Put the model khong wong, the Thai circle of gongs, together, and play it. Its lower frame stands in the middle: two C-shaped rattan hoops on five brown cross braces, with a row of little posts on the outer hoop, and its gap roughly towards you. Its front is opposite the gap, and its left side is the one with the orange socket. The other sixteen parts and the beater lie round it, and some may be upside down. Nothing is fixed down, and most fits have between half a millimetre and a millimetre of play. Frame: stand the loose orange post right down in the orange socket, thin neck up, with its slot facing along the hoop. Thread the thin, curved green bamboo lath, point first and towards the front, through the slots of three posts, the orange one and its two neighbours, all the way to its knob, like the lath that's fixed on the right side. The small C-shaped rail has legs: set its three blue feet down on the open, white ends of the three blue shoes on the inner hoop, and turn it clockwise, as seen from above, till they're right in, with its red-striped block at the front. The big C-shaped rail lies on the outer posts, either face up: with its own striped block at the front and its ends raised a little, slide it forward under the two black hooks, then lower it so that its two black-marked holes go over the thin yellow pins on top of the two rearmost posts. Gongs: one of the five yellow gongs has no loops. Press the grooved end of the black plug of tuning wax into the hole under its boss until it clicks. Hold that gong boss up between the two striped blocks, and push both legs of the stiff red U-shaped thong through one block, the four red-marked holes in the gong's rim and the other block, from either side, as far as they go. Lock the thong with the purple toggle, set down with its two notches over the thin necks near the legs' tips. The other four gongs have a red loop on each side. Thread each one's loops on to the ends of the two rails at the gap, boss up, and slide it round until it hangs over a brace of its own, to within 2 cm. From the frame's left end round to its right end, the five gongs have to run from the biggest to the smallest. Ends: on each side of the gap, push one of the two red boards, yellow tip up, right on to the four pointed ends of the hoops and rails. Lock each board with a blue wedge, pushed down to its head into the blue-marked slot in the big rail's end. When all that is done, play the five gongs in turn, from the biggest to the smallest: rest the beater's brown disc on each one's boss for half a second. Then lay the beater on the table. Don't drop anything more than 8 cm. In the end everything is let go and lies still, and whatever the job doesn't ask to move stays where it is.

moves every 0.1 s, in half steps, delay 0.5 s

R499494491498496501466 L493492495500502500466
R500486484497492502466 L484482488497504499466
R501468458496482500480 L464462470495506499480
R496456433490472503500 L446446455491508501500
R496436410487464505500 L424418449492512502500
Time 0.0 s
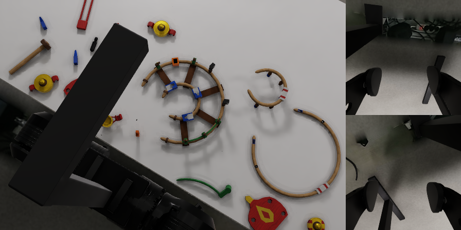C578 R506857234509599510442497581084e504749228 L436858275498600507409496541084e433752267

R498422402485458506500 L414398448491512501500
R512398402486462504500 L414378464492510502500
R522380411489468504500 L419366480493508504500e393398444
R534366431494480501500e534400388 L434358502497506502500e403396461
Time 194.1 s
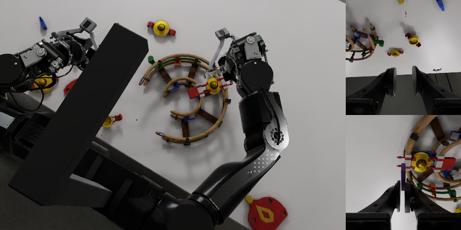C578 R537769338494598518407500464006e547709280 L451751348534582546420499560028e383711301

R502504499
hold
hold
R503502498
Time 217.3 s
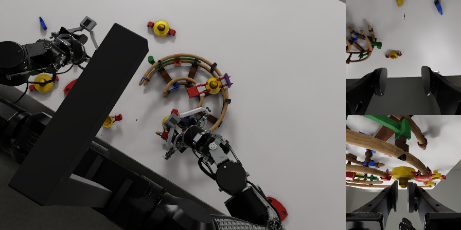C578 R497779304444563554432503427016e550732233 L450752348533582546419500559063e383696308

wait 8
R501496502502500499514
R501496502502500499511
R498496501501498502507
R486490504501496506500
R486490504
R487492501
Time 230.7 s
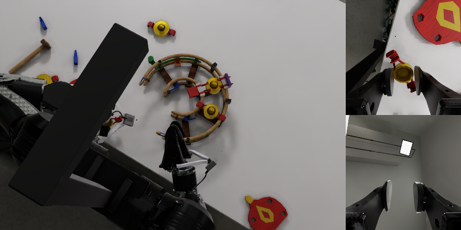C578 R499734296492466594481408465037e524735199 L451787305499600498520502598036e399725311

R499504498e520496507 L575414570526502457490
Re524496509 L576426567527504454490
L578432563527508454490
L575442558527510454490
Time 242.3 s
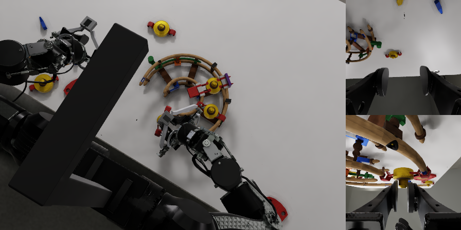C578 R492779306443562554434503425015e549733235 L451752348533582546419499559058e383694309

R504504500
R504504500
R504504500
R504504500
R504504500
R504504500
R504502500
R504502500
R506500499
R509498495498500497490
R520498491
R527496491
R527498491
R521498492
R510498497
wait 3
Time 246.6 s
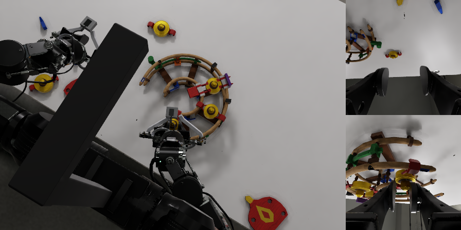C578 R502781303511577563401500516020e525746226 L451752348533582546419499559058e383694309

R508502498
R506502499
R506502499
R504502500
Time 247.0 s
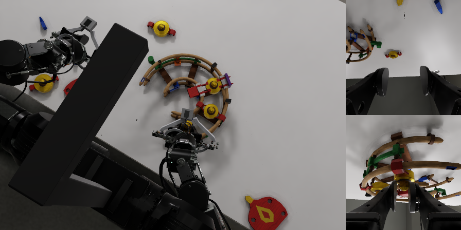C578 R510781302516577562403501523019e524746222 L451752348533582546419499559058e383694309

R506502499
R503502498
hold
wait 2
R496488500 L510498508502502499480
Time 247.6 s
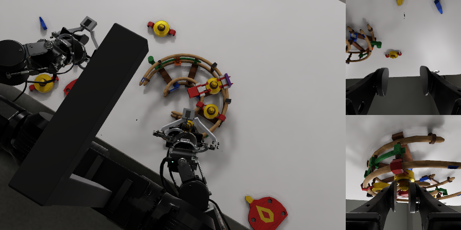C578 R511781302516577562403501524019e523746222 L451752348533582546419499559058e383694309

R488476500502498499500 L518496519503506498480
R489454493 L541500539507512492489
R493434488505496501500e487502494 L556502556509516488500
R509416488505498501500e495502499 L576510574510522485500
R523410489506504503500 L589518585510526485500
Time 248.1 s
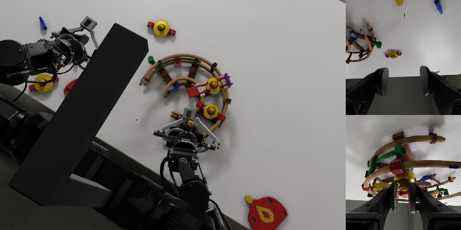C578 R511781302518577561403502526019e523746222 L451752349533582546419499559049e384696310

R556412488506504503500 L597530587512524484500e585594538
R589416485507506500500 L599536586511526482500e595584540
R622432475504510495500 L595554579508524482500
R630446468503510494500 L587566577509520483500
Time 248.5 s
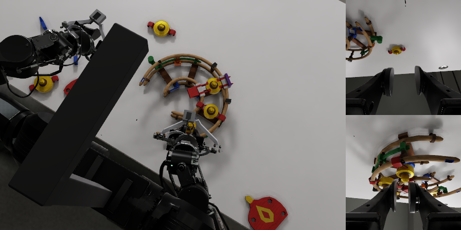C578 R513772297518580558403503526019e525745222 L460753358543578545428500569038e390705313

R634460464500510493500 L569580555506516490500
R633468462500510496500e580406428 L555584539503512494500
R618480461498510497500e565406432 L536574523501506495500
R610484459494508494500 L526562513
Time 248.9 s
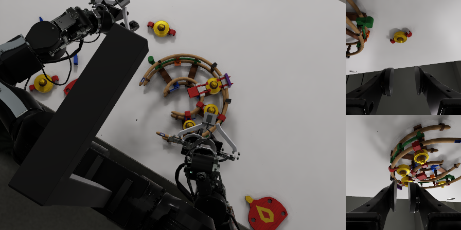C578 R526759292517581556405498532019e533740219 L476762375559570541443499582038e405720320

R581490469496506498500 L517542506499502498500
R561494478499506498500 L514526504
R537496488 L510508506
R519498493e512474488 L506500503
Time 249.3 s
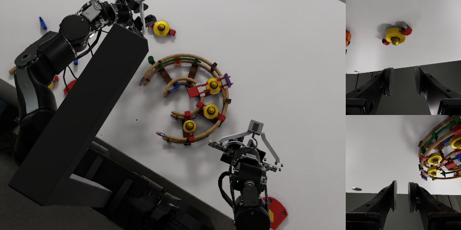C578 R552753285523581555408500539019e546728209 L486778384566565538451499587038e421727324

R503498501e510480494 L505496501
L503496501
R491498505 L503496501
R491498505
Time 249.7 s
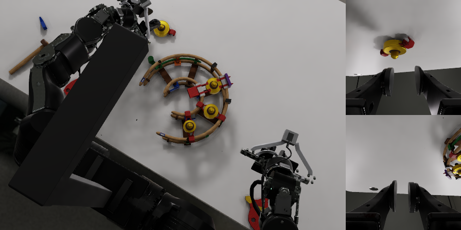C578 R566752280526582551410502544019e551719203 L487785385566565537451500587038e428729325

R491498505
R493498504
R495498503
R497498502
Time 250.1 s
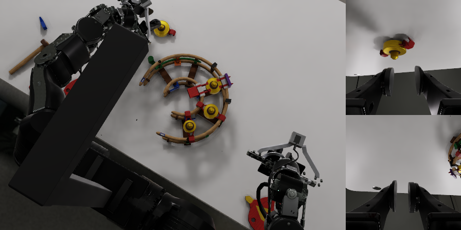C578 R568752280527581551410502544019e551717202 L487785385566565537451500587038e429729325

hold
hold
hold
hold
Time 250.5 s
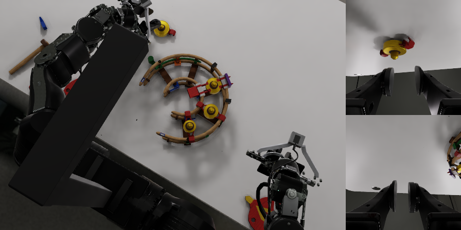C578 R567752280526581552410501544019e551716202 L487785385567565537452500587038e429729325

L506506499
L513510495
L527522487500504500500
L533536481
L523538484
L514532492
L503524498
L503518498
L505508497
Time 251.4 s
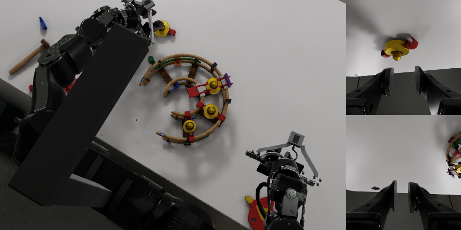C578 R567752280526581552410501543019e551716202 L491788384567565537452499588038e432730325

L505504497
L502502499500502500462
L502502499500502500462
L502502499500500500478
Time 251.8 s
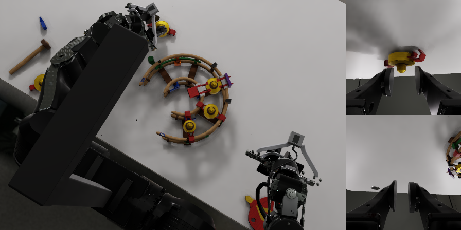C578 R567752280526581552410501543019e551716202 L492793383567565536453499588038e438731325

L501502497500500500485
L501502497500500500485
L499502498500500500485
hold
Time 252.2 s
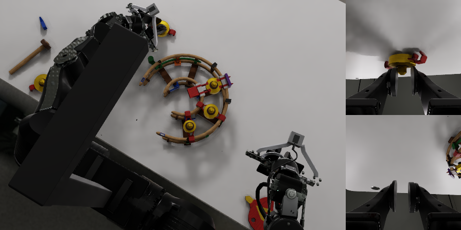C578 R567752280526581552410501543019e551716202 L492794383567565535454500589016e439731325

hold
hold
hold
L498490501
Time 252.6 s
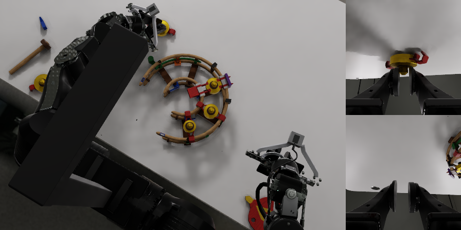C578 R567752280526581552410501543019e551716202 L492794383567565536453500588016e438731325

L497478499
L496452498
L493428500
L487412470
L481410439502502496490
L473432398501508497490
L465454381502508499490
L465476368499510498490
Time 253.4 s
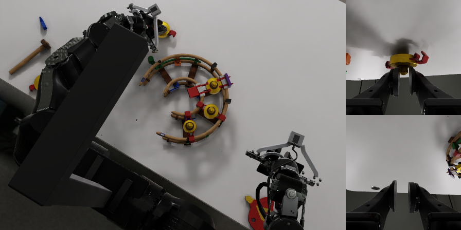C578 R567752280526581552410501543019e551716202 L493787380566567534454500589016e430731323

L466486367497510499490
L468498366497508499490
L470508365499508498490
L474522376497508499490
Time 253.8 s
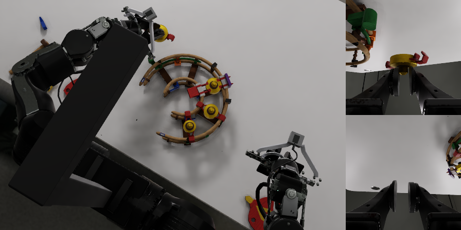C578 R567752280526581552410501543019e551716202 L490773364569564534456500590016e412729318

L477532389496508500490
L488538428497506499490
L497542455
L507524492
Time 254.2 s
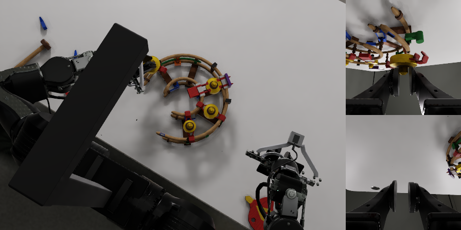C578 R567752280526581552410501543019e551716202 L485771338571563531459500591016e399727308

L514506513
L512494516
L510492513e504508495
L506494506e503506494
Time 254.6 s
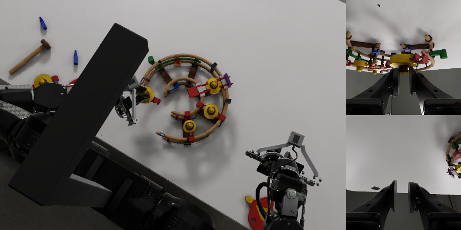C578 R567752280526581552410501543019e551716202 L482778322572564527464501593016e394727302

L505496504
L504498502
L504496502
L504496502
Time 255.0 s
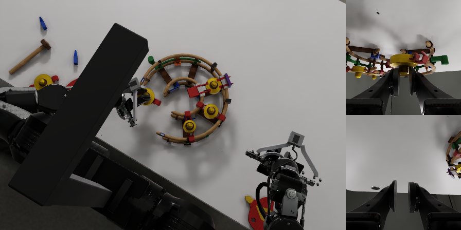C578 R567752280526581552410501543019e551716202 L483780324572564527463502593016e396729301

L502498503
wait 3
L504496507
L506496510500504500490
L509500520
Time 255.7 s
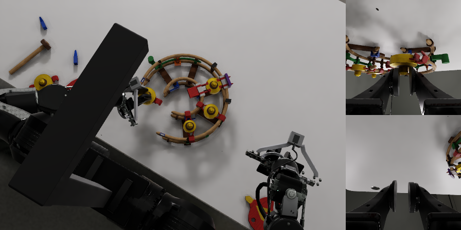C578 R567752280526581552410501543019e551716202 L483780324572564527463502593016e396729301

L512504528
L512502525
L512500521
L507500512
L503500505
hold
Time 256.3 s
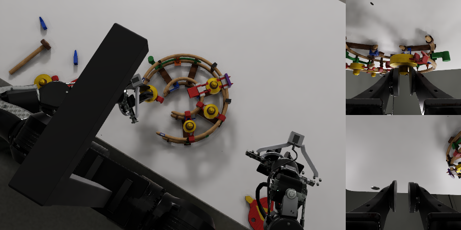C578 R567752280526581552410501543019e551716202 L485779327573564526465502594016e397730302

hold
hold
L504500507
L508498514
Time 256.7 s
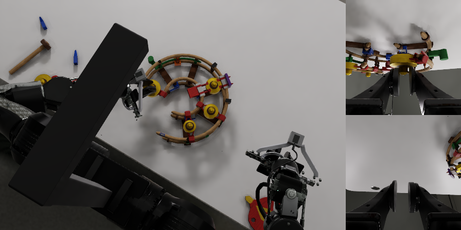C578 R567752280526581552410501543019e551716202 L487779329573563526465502594016e399731304

L512498521
L515498526
L511498523
L510498517
L506498510
L503498505
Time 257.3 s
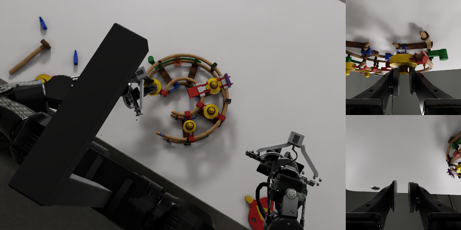C578 R567752280526581552410501543019e551716202 L488780331573564525465502594016e401731305

hold
hold
hold
L499500503500498500514
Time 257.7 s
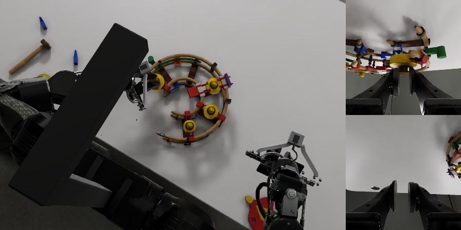C578 R567752280526581552410501543019e551716202 L490779334573564526465502594016e402732306

L498500501500498500514
L500500500500500500511
hold
hold
hold
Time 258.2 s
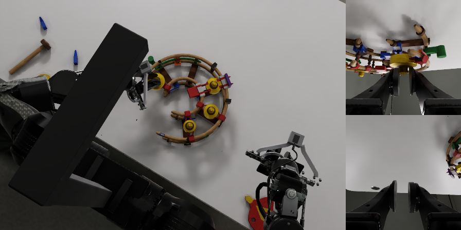C578 R567752280526581552410501543019e551716202 L490779334573564526465502594018e403732306

hold
L495490496
L490480494
L480462493
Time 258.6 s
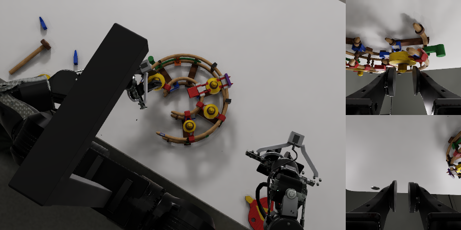C578 R567752280526581552410501543019e551716202 L490779335573563526465502594029e402732306

L468452493
L441466498500494504509
L416486503498488508509
L387504506494482513500
L371508506495478515500
L360514506494476517500
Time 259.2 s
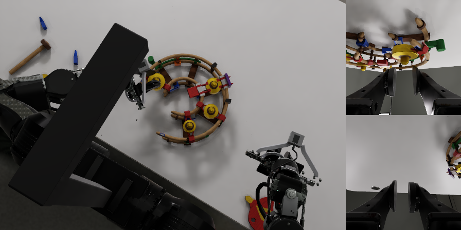C578 R567752280526581552410501543019e551716202 L488772333574563526465503594029e398728306

L358516502492478518500
L358518502493478520500
L356520503493478520500
L357524500491478519500
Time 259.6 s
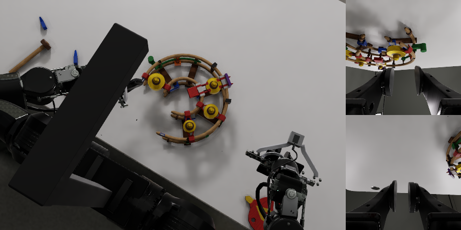C578 R567752280526581552410501543019e551716202 L470770335568566533453504588037e388715305

L356528496491480519500
L361530496491480519500
L366530500491480517500
L384532500492482514500
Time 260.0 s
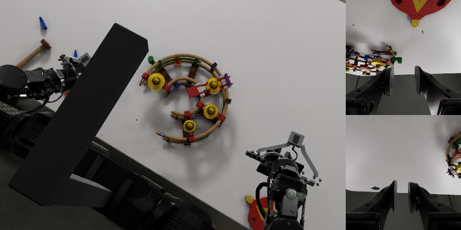C578 R567752280526581552410501543019e551716202 L445771336558571541439505579037e381697305

L400538498494484513500
L431538501498488508500
L453540499498492504500
L476532498
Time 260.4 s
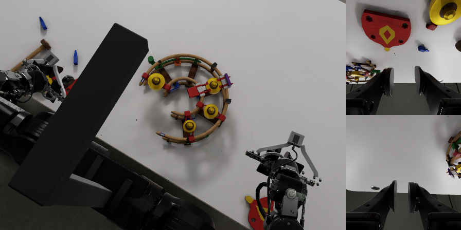C578 R567752280526581552410501543019e551716202 L419777337544578544426503568037e382687308

L487524501499496503500
L497512502
L501504502
hold
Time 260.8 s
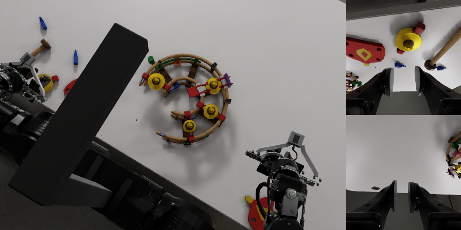C578 R567752280526581552410501543019e551716202 L404784337535582545421501561037e381688307

hold
hold
hold
hold
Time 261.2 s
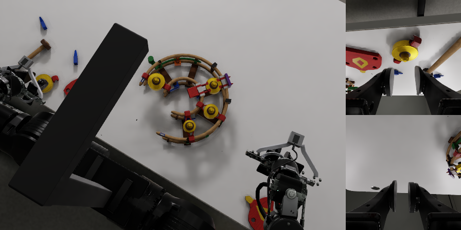C578 R567752280526581552410501543019e552717202 L403787337534582545420501560037e380692305

R498504504498500501500e501504506
R488516516501496506500e499516514
R472530535503490512500e496530528
R453544555503484517500e491546544
R433548576507476519500e489556564
R411546598510468522500e487560581
R389542616510460522500e487558600
R370530627513450518500e486552619
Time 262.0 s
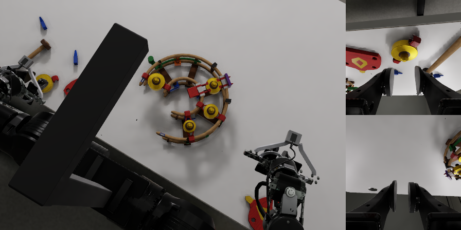C578 R564755282521582553408498540019e551719205 L403787337534582545420500560037e380692305

R353516632514440513500e483540633
R343502628513434506500e481526646
R340490619513432499500e478508649
R345480604514430492500e476490646
